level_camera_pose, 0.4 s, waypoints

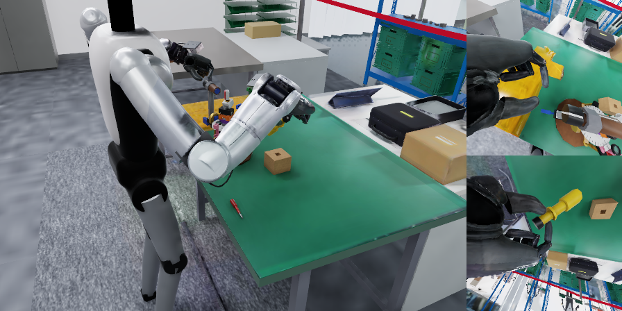R 146 473 999, -10 97 22, 77 -7 64, 14, tips 63 135 58, 40 128 140, 26 99 68, 2 107 72, -20 113 68. L -117 520 1523, 31 70 -65, -95 18 -26, 22, tips 49 -126 86, 7 -127 145, -8 -97 68, -29 -99 69, -49 -97 67. Camera 768, 0 51 86, 100 0 0
R537618500490597522577493564014t500500500i500500500m500500500r500500500l500500500 L471630631531570435405518474022t500500500i500500500m500500500r500500500l500500500

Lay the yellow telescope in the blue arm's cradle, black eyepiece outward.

R527616524462576554578495562000 L471630631531570436405518474025i500501500
